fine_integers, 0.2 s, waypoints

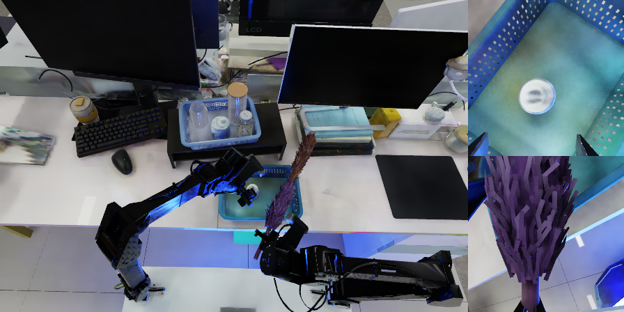R 131 -71 149, 62 34 -71, -34 -70 -63, 4. L 302 -12 122, 29 -43 -85, -83 -56 0, 65. Camera -88 29 953, 52 0 -85, 2 -100 2
13119,-7058,14880,-23736,7416,-7109,414,30227,-1158,12166,24746,-13118,6906,6487

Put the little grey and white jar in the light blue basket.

12603,-6615,14333,-23711,7592,-7173,0,31653,-3191,7519,24726,-13011,7036,6368
